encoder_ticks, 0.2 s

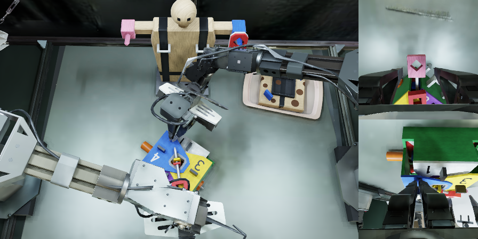R joints -25 29 -5 45 65 -99, 83 41 101, -53 38 -76, -57 -82 -1, 0. L joints -13 26 -8 -1 73 69, -102 17 96, 0 2 -100, -13 99 2, 55. Camera -176 27 808, 40 0 -92, 2 -100 0
1759,2374,1988,2557,2783,921,0,1900,2341,1953,2041,2881,2830,55

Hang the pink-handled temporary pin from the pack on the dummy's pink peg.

1759,2381,1986,2551,2784,921,0,1901,2347,1969,2041,2863,2832,56
